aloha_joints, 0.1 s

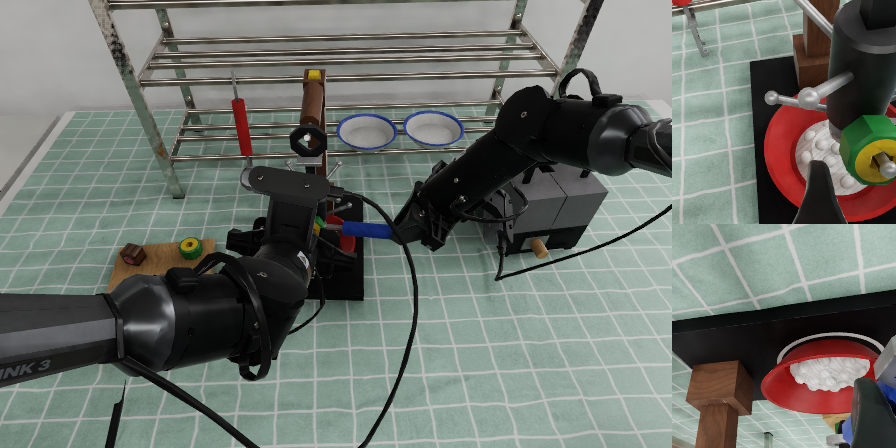R joints 19 111 -81 35 51 106, 386 -70 107, 15 52 -84, -96 27 0, 20. L joints -51 95 -51 88 35 -109, 357 64 137, 83 -8 -55, -18 -97 -13, 45. Camera 0 29 528, 69 -2 -72, -3 -100 -1
[-0.896, 1.654, -0.886, 1.542, 0.609, -1.899, 0.45, 0.331, 1.941, -1.420, 0.604, 0.887, 1.845, 0.20]

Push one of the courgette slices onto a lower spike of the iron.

[-0.879, 1.512, -0.846, 1.369, 0.661, -1.821, 0.48, 0.331, 1.941, -1.420, 0.604, 0.887, 1.845, 0.00]
